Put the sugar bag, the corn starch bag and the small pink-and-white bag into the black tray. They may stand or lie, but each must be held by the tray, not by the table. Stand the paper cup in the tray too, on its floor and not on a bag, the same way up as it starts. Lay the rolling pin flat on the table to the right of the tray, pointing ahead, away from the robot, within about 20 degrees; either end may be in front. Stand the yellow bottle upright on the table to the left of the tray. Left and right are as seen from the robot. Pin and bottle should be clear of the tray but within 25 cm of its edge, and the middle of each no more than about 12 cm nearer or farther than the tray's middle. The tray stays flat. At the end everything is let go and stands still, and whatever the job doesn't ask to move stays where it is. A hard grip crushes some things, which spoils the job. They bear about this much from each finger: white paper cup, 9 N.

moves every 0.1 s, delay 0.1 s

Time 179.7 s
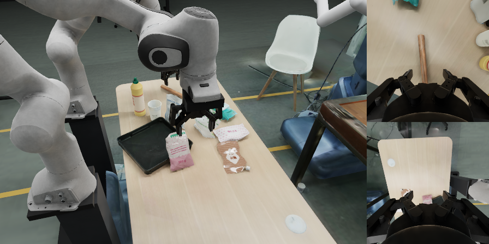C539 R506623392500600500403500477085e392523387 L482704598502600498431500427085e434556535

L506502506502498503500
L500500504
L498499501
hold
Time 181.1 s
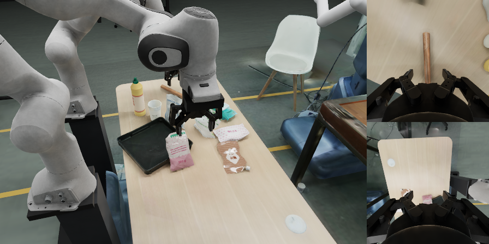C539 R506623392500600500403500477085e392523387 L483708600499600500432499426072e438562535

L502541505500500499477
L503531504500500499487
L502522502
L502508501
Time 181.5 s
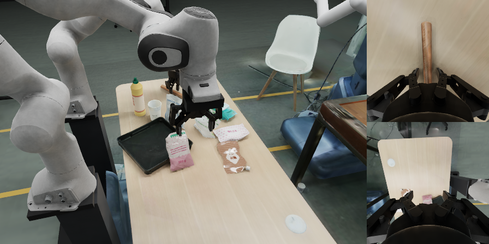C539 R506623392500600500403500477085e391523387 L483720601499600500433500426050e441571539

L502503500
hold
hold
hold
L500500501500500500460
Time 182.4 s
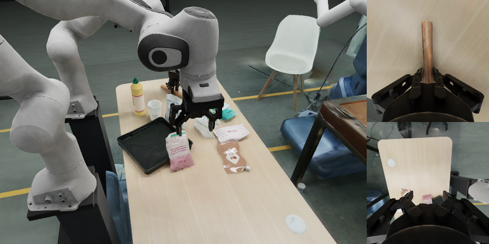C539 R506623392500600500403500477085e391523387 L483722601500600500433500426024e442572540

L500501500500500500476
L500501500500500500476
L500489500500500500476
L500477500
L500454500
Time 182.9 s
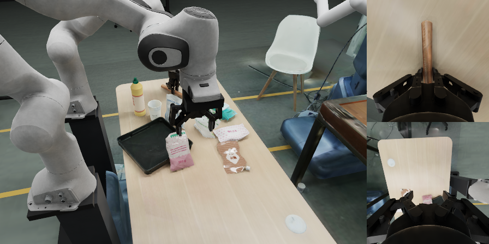C539 R506623392500600500403500477085e391523387 L484719601500600500432500426024e440568538

L498440498
L497433498
L497433498
L497433497
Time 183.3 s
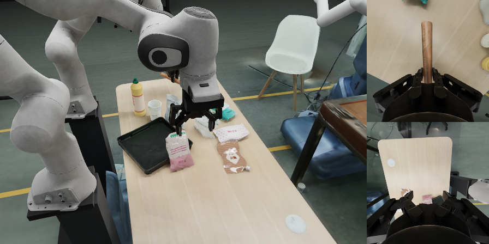C539 R506623392500600500403500477085e391523387 L484693601501600500432500426024e432553532

L497432495
L496437482
L496442470500498501490
L495462450500492501490
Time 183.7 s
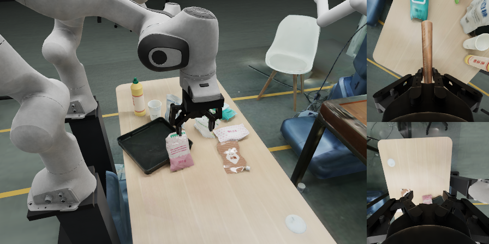C539 R506623392500600500403500477085e391523387 L484667596500600500433500426024e418538525

L494477440500488500490
L493496434501488500490
L494503435501489500490
L494506435501490500490
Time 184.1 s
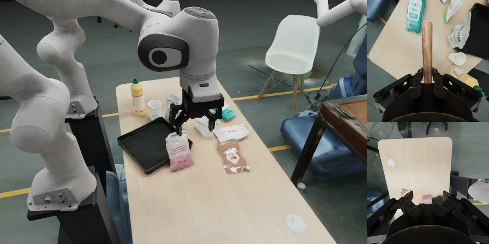C539 R506623392500600500403500477085e391523387 L483663569500600500447500415024e405529519

L495506436500490500490
L495506435500490500490
L495506435500490500490
L496506435501489499490
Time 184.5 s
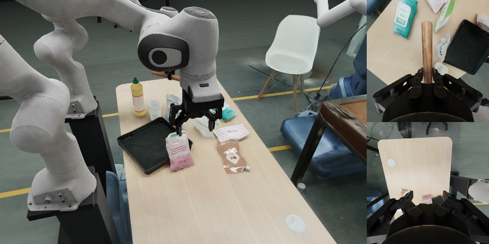C539 R506623392500600500403500477085e391523387 L481665546499600499458499409024e399527515

L496506434501489499490
L496507435500490500490
L496507435500490500490
L497506435500490499490
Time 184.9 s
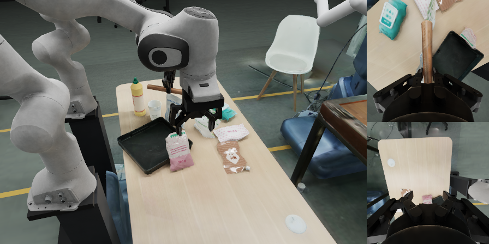C539 R506623392500600500403500477085e391523387 L480668519499600500472500404024e397526511

L496507435500490499490
L496508435500490500490
L497508436500489500490
L499507435501489500490
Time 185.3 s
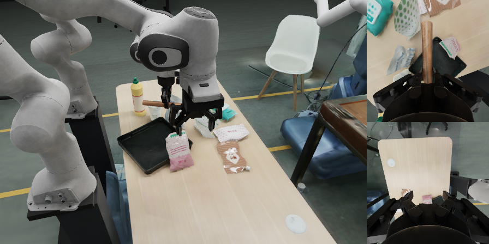C539 R506623392500600500403500477085e391523387 L479672492500600500487500401024e398527503

L498507434500490500490
L497507435500490500490
L497507436500489500490
L498507436500490500490
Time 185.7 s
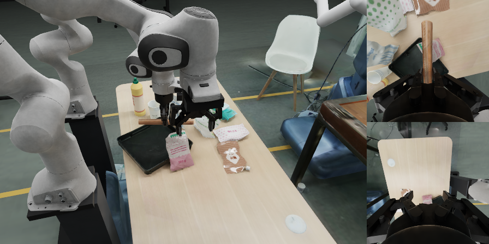C539 R506623392500600500403500477085e391523387 L478675465500600500502500400024e401530493

L498507434500490500490
L498513437500489500490
L498518439500489500490
L499535449500492500490
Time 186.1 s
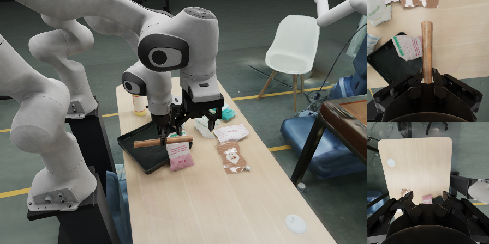C539 R506623392500600500403500477085e391523387 L476681435500600500519500402024e406539478

L500547459500494500490
L501558479500496500490
L502560491
L502551500
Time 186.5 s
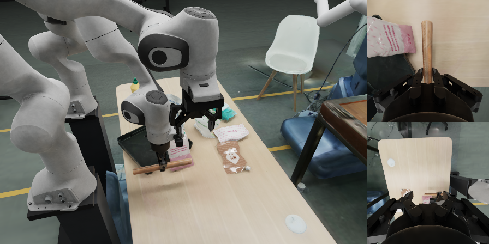C539 R506623392500600500403500477085e391523387 L475700424499600501525501403024e412551465

L503543500
L501529497
L501521496
L501514498
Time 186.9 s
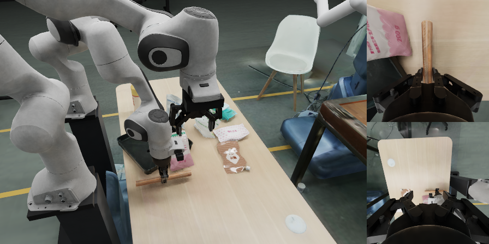C539 R506623392500600500403500477085e391523387 L476718424500600501525501403024e419564460

L501513499
L501507499
L501501498
L500498498
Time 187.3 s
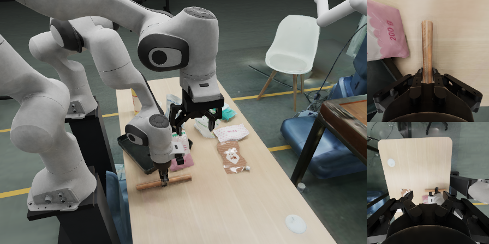C539 R506623392500600500403500477085e391523387 L476722424500600500525500403024e421567459

hold
hold
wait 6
L500500501500500499526
L500500501500500499526
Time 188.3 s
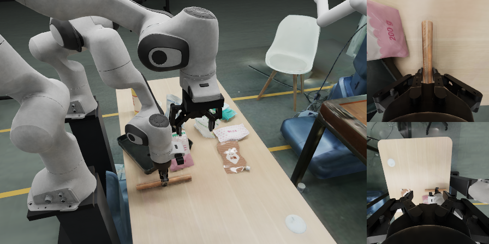C539 R506623392500600500403500477085e391523387 L476721424500600500525500403024e421567459

L500500500500500500526
L500500499500500500518
L501500499500500500509
hold
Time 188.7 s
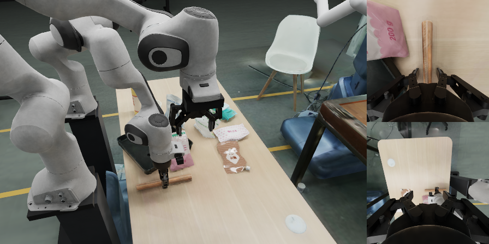C539 R506623392500600500403500477085e391523387 L476721424500600500525500403050e421566459

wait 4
L500489500500500500507
L500478500500500500507
L503459506500501501505
L507449512
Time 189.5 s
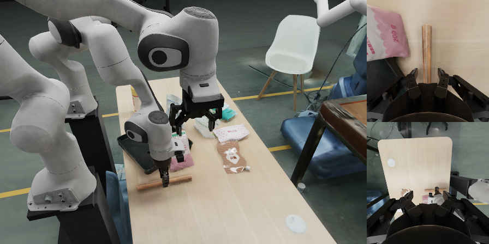C539 R506623392500600500403500477085e391523387 L477716424500600499525499403057e420563462

L519455529493504508500
L526465540487507514500
L536478551484508518500
L538480549486509517500
